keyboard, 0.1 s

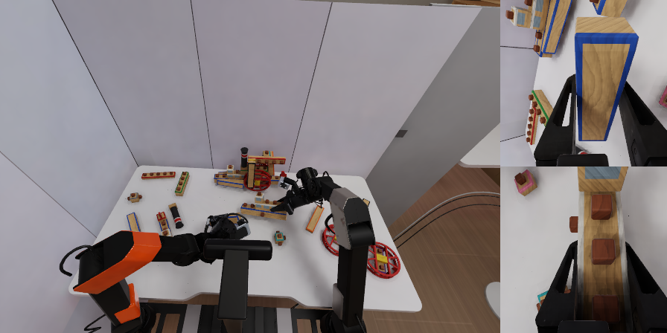R 120 715 464, -78 62 4, 31 34 89, 32. L -59 692 391, 19 52 83, 30 78 -56, 31. Camera 808, 3 72 70, 100 -4 0

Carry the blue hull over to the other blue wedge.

R> w1 x31 L> d13 f3 w2 i2 e2 j1 x31
